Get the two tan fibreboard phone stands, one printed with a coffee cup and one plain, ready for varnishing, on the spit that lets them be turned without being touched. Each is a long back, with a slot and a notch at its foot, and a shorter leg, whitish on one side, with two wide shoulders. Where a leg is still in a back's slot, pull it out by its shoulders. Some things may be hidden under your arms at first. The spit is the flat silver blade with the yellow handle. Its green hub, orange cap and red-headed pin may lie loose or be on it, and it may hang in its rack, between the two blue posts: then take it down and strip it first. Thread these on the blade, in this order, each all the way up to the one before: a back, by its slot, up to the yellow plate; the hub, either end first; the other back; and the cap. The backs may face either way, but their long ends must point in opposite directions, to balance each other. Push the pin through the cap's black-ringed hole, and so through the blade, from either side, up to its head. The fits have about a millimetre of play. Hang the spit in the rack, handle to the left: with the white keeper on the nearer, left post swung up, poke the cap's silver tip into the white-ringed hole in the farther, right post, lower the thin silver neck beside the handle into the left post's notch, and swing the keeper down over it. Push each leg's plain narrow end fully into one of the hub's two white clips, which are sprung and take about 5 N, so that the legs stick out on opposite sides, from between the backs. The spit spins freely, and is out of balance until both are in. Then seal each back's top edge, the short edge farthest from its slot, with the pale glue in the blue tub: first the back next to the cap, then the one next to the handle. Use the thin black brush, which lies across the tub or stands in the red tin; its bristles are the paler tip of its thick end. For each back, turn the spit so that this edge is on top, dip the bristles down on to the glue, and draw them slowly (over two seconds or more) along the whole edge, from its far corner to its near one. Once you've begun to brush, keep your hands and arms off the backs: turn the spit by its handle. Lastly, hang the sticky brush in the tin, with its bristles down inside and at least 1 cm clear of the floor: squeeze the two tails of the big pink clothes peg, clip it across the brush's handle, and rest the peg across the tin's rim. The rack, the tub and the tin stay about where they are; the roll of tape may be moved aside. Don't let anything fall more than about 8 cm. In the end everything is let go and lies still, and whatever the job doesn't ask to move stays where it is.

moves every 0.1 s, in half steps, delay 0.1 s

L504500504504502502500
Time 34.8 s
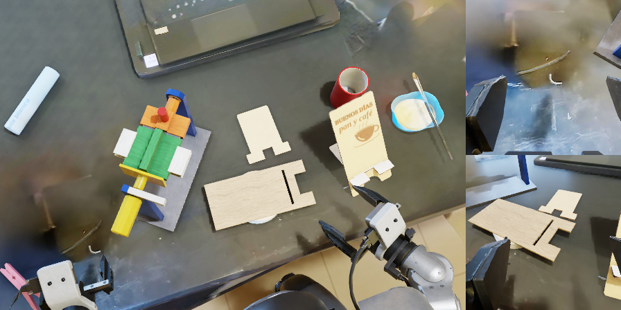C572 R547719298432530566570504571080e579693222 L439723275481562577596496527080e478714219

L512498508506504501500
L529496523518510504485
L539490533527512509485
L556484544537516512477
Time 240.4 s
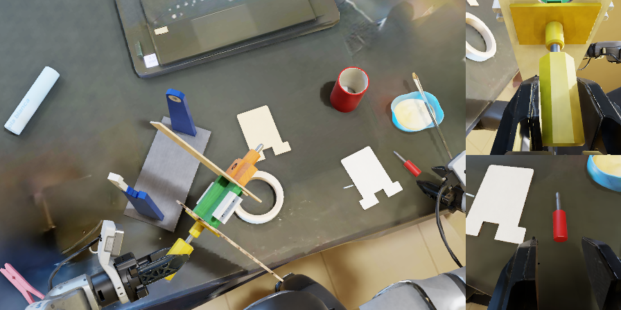C572 R592736315448565556577507563034e597671267 L486702276590514541531413462026e448688217

R522502491498500490500
R522502491498500490500
R521502493498500490500
R521502493498500490500
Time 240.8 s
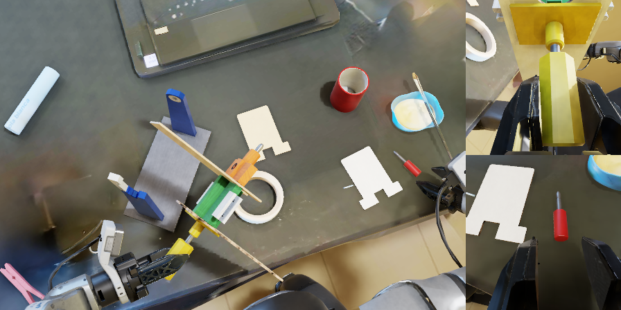C572 R592736315449565556577506563034e597671267 L486702276590514541531413462026e448688217

R521504493498500490500
R521502493497500492500
R520504492496500491500
R521502493496500489500
R521502493496500489500
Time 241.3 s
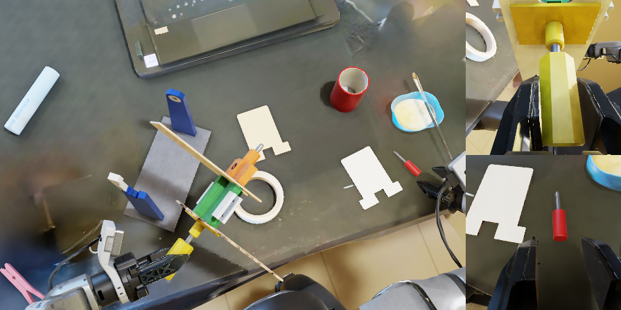C572 R592736315449565556577506563034e597671267 L486702277590514541531413462026e448688217

R521502493498498490500
R520502492497498492500
R521502493496500489500
R520502492496500489500
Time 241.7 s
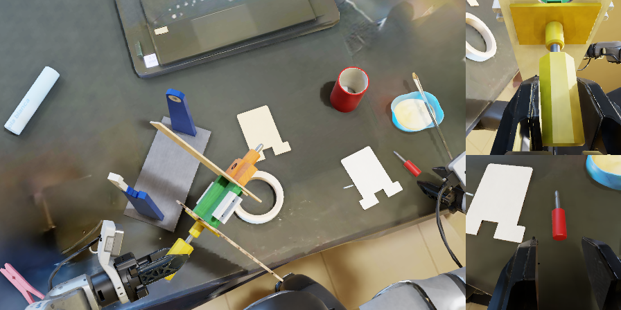C572 R592736315449565556577506563034e597671267 L486702276590514541531413462026e448688217

R520502492497500492500
R521504490496498491500
R522504491496500489500
R521502493496500489500
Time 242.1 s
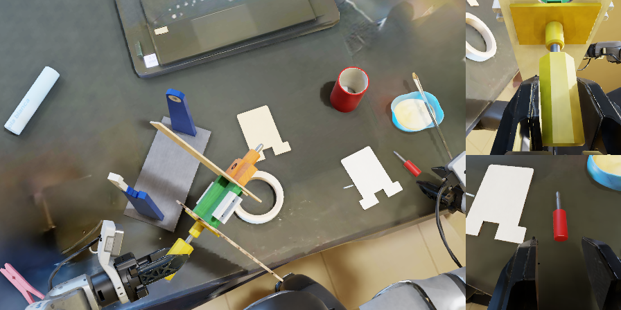C572 R592736315449565556577506563034e597671267 L486702276590514541531413462026e448688217

R521502493498500490500
R522504491496498491500
R522504491496498489500
R522504491496500489500
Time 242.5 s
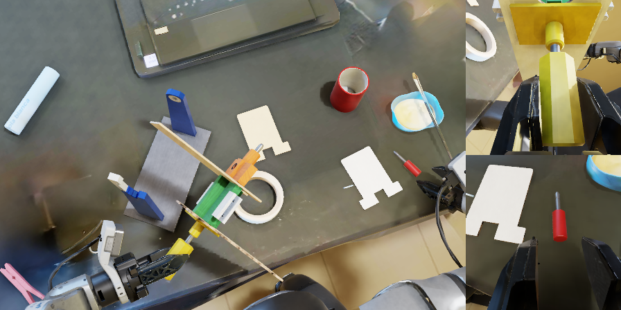C572 R592736315449565556577506563034e597671267 L486702276590514541531413462026e448688217

R520504492497500492500
R520502492497498492500
R521502493498500490500
R521502493498500490500
